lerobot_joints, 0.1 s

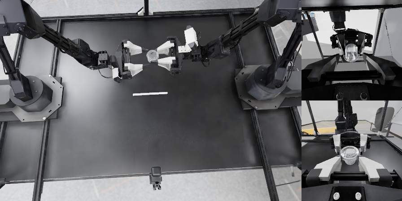R joints -23 18 50 -24 -69 9, 97 -19 131, 0 100 -1, 100 0 0, 33. L joints 20 21 49 21 -73 173, 96 12 142, 1 -100 4, 100 1 0, 59. Camera -309 15 773, 34 -2 -94, -6 -100 0
{"right_j1.pos": -22.6, "right_j2.pos": 18.0, "right_j3.pos": 50.2, "right_j4.pos": -23.8, "right_j5.pos": -69.0, "right_j6.pos": 8.8, "right_grip.pos": 50, "left_j1.pos": 20.4, "left_j2.pos": 20.7, "left_j3.pos": 49.0, "left_j4.pos": 21.1, "left_j5.pos": -73.1, "left_j6.pos": 173.1, "left_grip.pos": 89}

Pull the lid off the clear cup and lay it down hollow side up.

{"right_j1.pos": -22.6, "right_j2.pos": 18.0, "right_j3.pos": 50.2, "right_j4.pos": -23.8, "right_j5.pos": -69.0, "right_j6.pos": 8.8, "right_grip.pos": 46, "left_j1.pos": 19.7, "left_j2.pos": 21.3, "left_j3.pos": 46.7, "left_j4.pos": 20.5, "left_j5.pos": -71.5, "left_j6.pos": 172.1, "left_grip.pos": 82}
